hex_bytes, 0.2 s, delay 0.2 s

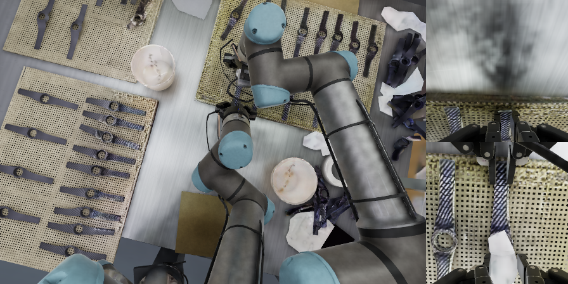R 127 663 314, 3 99 16, -98 0 20, 37. L 109 680 200, 13 79 59, -98 0 20, 17. Camera 708, 4 99 10, 100 -4 0

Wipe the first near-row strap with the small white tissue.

7727FA82C7ED7B37BAFFF800800800800800800FFF
